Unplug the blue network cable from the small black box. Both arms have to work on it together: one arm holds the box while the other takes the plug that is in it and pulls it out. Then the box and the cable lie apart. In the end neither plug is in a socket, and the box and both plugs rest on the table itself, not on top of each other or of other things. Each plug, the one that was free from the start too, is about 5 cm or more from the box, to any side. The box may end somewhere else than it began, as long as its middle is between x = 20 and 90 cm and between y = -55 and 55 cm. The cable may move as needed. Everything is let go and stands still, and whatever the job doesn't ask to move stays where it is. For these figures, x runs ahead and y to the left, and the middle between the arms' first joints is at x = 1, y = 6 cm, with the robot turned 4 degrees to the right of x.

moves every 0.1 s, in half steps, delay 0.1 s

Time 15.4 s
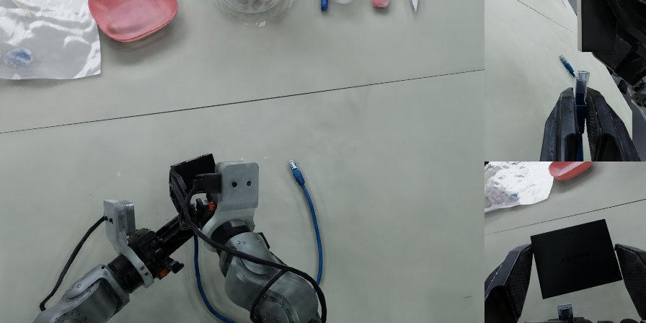C565 R481663324461533586588540525063e519662247 L480672311571514569553425461007e442666235

R581518498483508485490 L491508505499494527494
R582516500483506485490 L491508508499494527494
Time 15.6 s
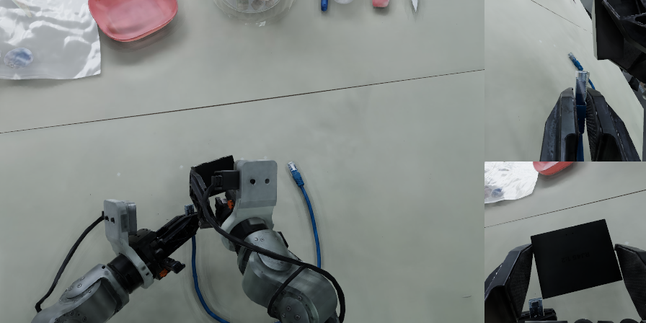C565 R487665324465539585591537521063e521662248 L479673311568520570559428463007e442666236

R582516500483506485490 L491508508499494527494
R582516500483508485490 L489508506497494525494
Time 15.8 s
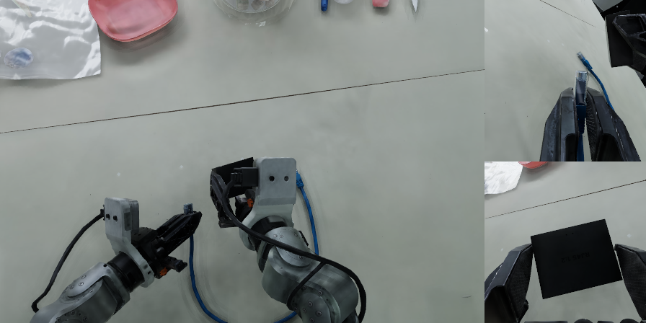C565 R494666324468545584593533518063e524661249 L478674312565526571565433465008e442666236

R584518499481508487490 L489508506497494525494
R587516499483508485490 L489510506499494527494
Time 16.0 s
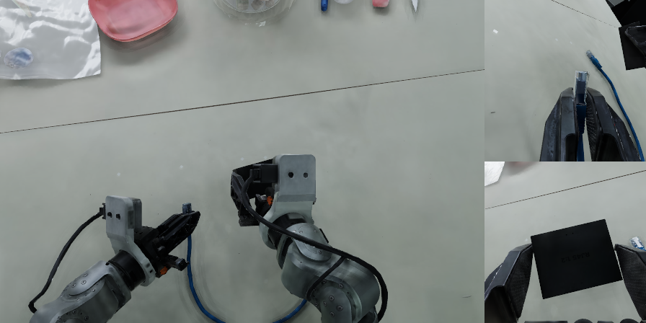C565 R501668324472550582594530514063e527661250 L478675312562532572571438466008e442665237

R587520499481508487490 L489510506499494527494
R587522499481508487490 L488510507499494527494
